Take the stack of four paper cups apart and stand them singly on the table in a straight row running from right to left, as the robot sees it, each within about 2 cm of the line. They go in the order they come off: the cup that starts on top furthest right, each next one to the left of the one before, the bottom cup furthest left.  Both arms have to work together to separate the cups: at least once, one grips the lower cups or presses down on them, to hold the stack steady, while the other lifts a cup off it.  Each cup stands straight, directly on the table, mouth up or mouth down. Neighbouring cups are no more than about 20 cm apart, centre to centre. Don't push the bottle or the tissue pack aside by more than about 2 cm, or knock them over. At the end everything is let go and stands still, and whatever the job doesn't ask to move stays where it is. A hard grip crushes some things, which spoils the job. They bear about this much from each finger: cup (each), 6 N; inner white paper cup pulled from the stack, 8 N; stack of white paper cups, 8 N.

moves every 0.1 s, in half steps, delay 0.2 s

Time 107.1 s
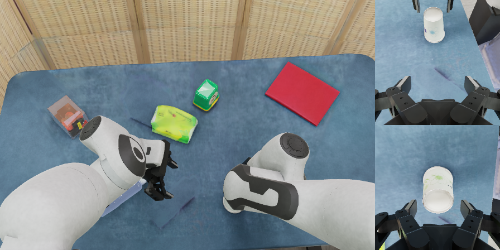C561 R537757334477597503486500401070e574616253 L488745338554584493487500401085e444616253

R500518502502500500487
R500516500
R500514502
R500514502
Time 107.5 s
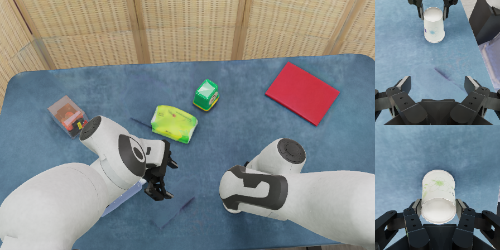C561 R537761334477597504486500401054e571616259 L488745338554584493487500401085e444616253

R500514502
R500512500
R500510500
R502508500
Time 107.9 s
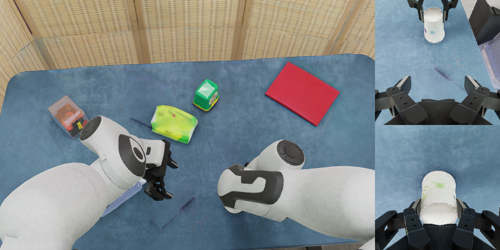C561 R537763335476597504486501401054e570616262 L488745338554584493487500401085e444616253

R502494500
R502480500
R502442500
R502414496
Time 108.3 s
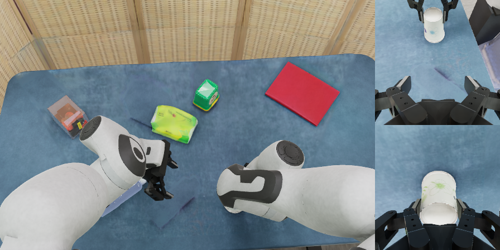C561 R536763335477597504486501401054e571616260 L488745338554584493487500401085e444616253

R504406494
R504418494
R502446498
R502466500
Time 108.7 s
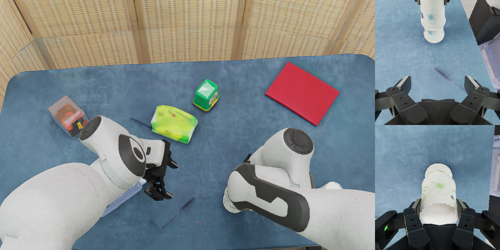C561 R536744335476597504486501401054e577617242 L488745338554584493487500401085e444616253

R504490498
R504498498
Re490500495
Re490500495
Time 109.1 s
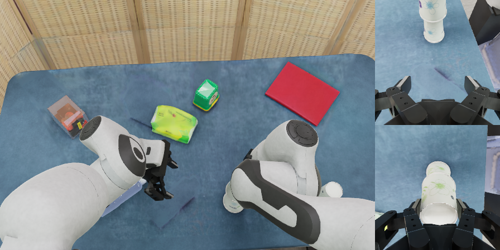C561 R536740335476597504486500401054e578618236 L488745338554584493487500401085e444616253

hold
hold
hold
hold
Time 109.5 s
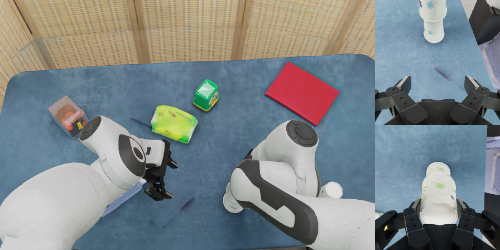C561 R537740335477597504486500401054e578619235 L488745338554584493487500401085e444616253

R516500501
R534500502
R578502502
R608504504
R628512503
R630518505
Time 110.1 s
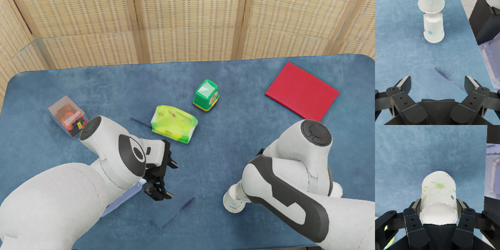C561 R551740335476597504486501401054e578619234 L488745338554584493487500401085e444616253

R624538505
R622554506
R592572507
R566580505
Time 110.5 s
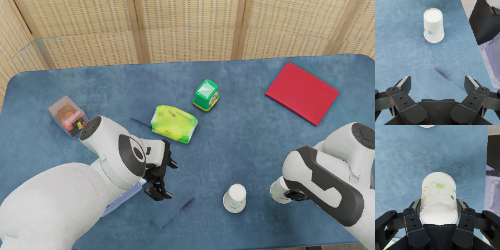C561 R577747336476597504486500401054e578618239 L488745338554584493487500401085e444616253

R530574506
R514564507
R504540506
R502526504
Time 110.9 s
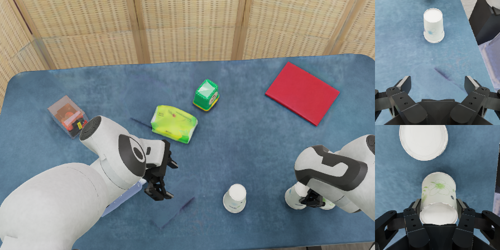C561 R586762336477597503486500401054e580616257 L488745338554584493487500401085e444616253

R502510504
R502504504
R502502502500500500516
R502502500500500500516
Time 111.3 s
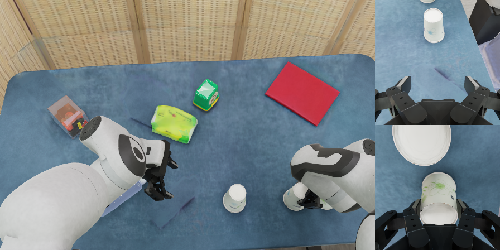C561 R586766336476597504486500401054e580616263 L488745338554584493487500401085e444616253

R500502500500500500513
hold
hold
hold
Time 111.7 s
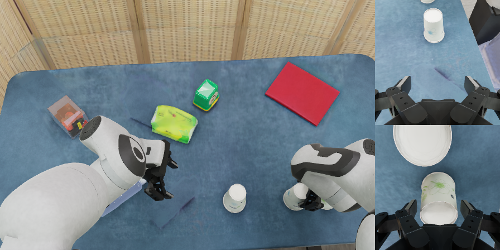C561 R586766336476597504486500401070e580616263 L488745338554584493487500401085e444616253

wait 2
R500486500
R500470500
R484452499
R470446494
R428458492
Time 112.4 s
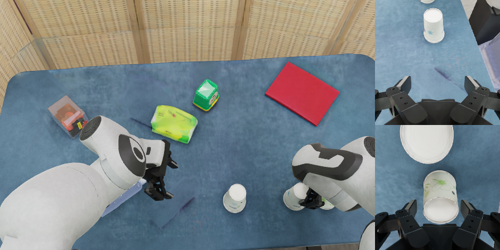C561 R585760337476597504486501401070e580616257 L488745338554584493487500401085e444616253

R400472491
R378488492
R376496495
R384502496
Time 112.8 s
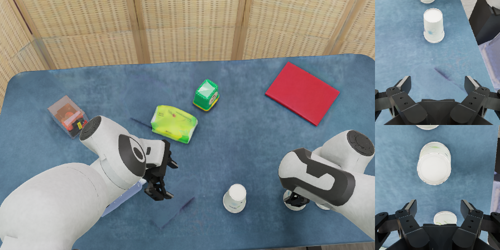C561 R566754336476597503487500401070e578616247 L488745338554584493487500401085e444616253

R390506496
R416510498
R432508500
R460506502
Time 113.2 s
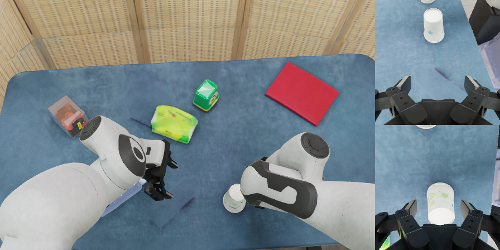C561 R543755335476597504487500401070e576616249 L488745338554584493487500401085e444616253

R472504501
R492502500
hold
hold
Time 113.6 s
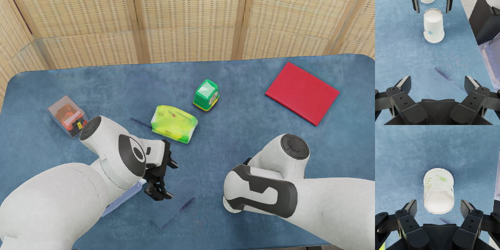C561 R537756335476597504487500401070e574616253 L488745338554584493487500401085e444616253

hold
R500510502
R502522502
R500530502500500500482
R500528502500500500482
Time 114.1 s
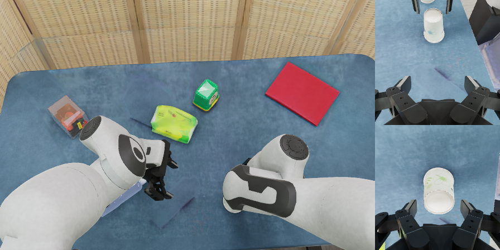C561 R537758335477597504486500401070e573616255 L488745338554584493487500401085e444616253

R498518502500500502485
R500516500500500500495
R500514502
R498514502
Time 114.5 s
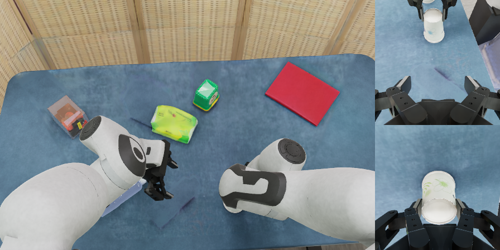C561 R537762335476597504486500401051e571616261 L488745338554584493487500401085e444616253

R498512502
R500512500
R502510500
R502508500
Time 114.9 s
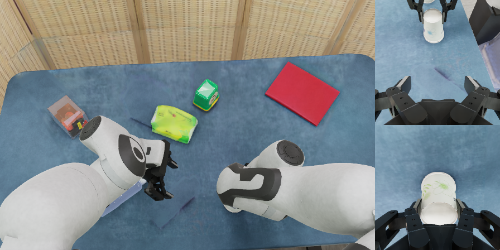C561 R537764335476597504486501401052e570616264 L488745338554584493487500401085e444616253

R502494500
R502480500
R502442498
R502414496
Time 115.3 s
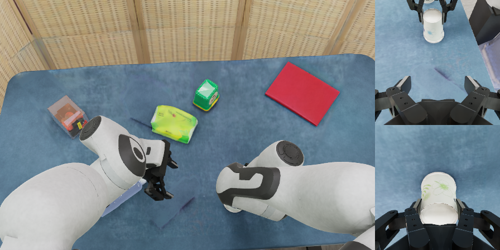C561 R537763336477597504486501401052e571616260 L488745338554584493487500401085e444616253

R502406494
R502418494
R502446498
R504466498
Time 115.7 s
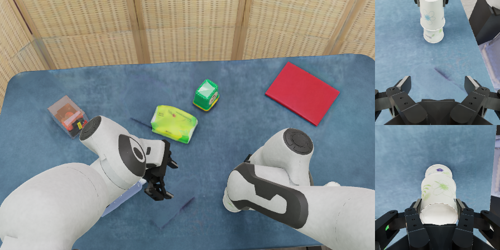C561 R536745335476597504486501401052e577617243 L488745338554584493487500401085e444616253

R504490498
hold
hold
hold
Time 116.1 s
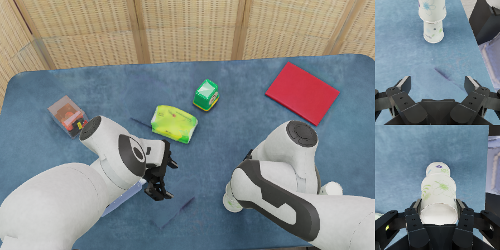C561 R537741335476597504486500401052e579618237 L488745338554584493487500401085e444616253

hold
R520500499
R538500500
R576502500
R600504499
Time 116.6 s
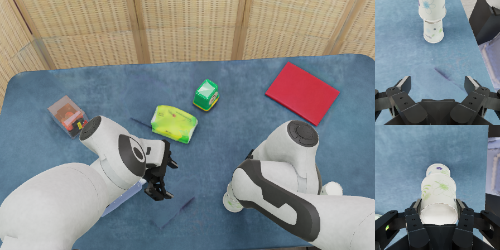C561 R540741335477597504486500401052e579618236 L488745338554584493487500401085e444616253

R596520499
R572536500
R538570502
R522594503
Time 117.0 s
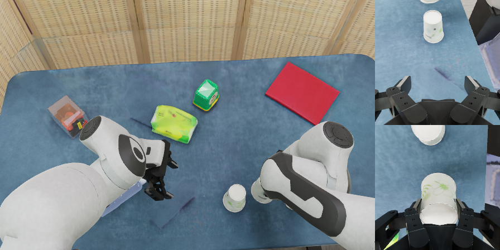C561 R559745335476597503486500401052e579618238 L488745338554584493487500401085e444616253

R504592502
R500572504
R498540506
R500526504
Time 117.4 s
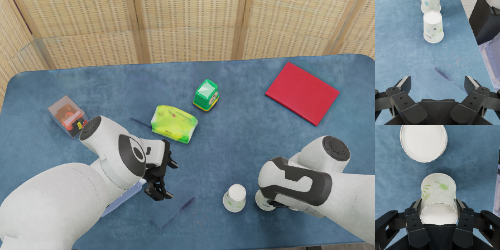C561 R562762335477597503486500401052e578616255 L488745338554584493487500401085e444616253

R500512502
R500504502
R500502502500500500519
R500502502500500500519
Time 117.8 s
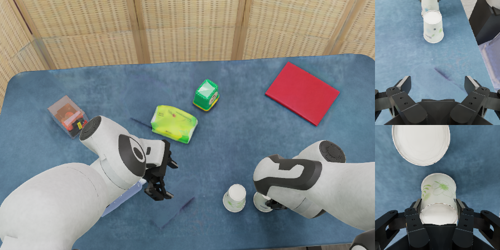C561 R562766335477597503486500401052e576616262 L488745338554584493487500401085e444616253

R500502500500500500515
R500502500500500500506
hold
hold
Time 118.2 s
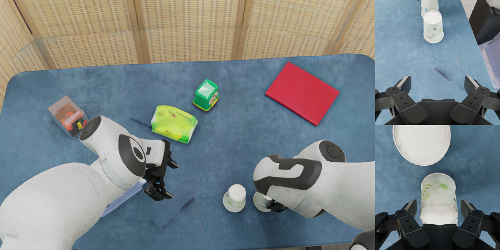C561 R561766335477597503486500401070e576616262 L488745338554584493487500401085e444616253

hold
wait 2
R500488500
R500476500
R500444498500500502515
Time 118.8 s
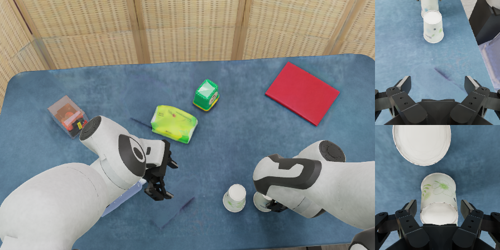C561 R561765336477597504486500401070e577616259 L488745338554584493487500401085e444616253

R502426494500500502515
R504426494500500500511
R502442494
R500466496
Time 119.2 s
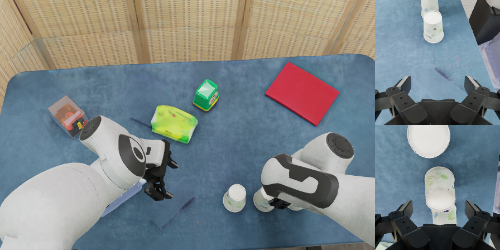C561 R561754336475597504486501401084e580616248 L488745338554584493487500401085e444616253

R502476498
R504490496
R504496496
R504500498
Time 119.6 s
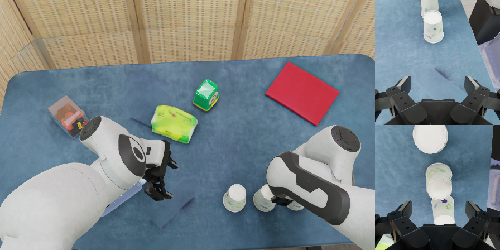C561 R561747336475597504486501401085e580618238 L488745338554584493487500401085e444616253

R504500498
R504500498
hold
hold
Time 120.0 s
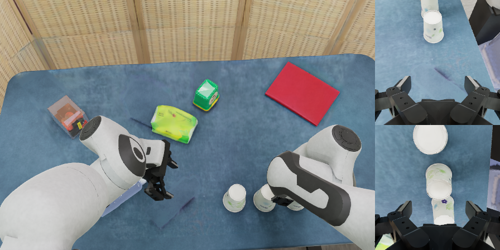C561 R562747336476597504486500401085e580618238 L488745338554584493487500401085e444616253

hold
hold
hold
hold
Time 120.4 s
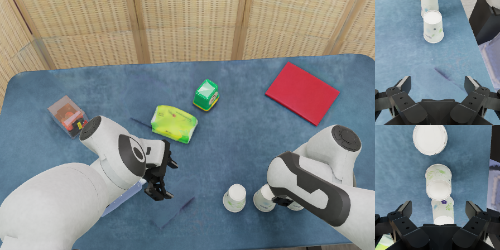C561 R562747336476597504486500401085e580618238 L488745338554584493487500401085e444616253

hold
hold
hold
hold
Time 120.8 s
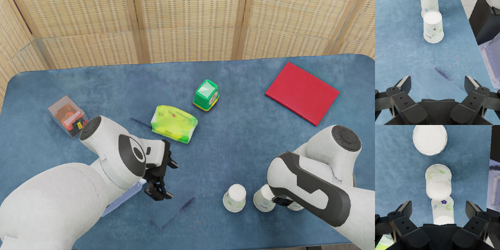C561 R562747336476597504486500401085e580618238 L488745338554584493487500401085e444616253

hold
hold
hold
hold
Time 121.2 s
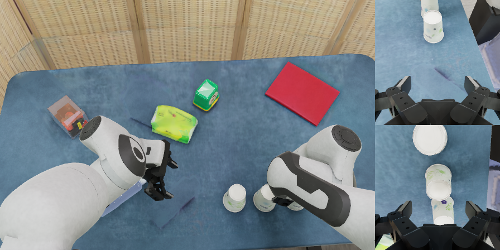C561 R562747336476597504486500401085e580618238 L488745338554584493487500401085e444616253

done
